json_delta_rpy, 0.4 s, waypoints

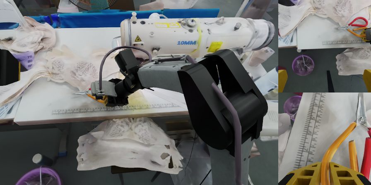R 378 75 23, 4 67 -74, 97 15 20, 8. L 278 267 308, 49 -2 -87, -3 -100 1, 94. Camera 53 2 554, 55 -9 -83, -9 -99 4

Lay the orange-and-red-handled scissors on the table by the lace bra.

{"right": {"position": {"x": -0.9, "y": -1.0, "z": -2.1}, "rotation": {"roll": -0.3, "pitch": 0.5, "yaw": -0.2}, "grip": 0.00}, "left": {"position": {"x": 0.0, "y": 0.0, "z": 0.1}}}
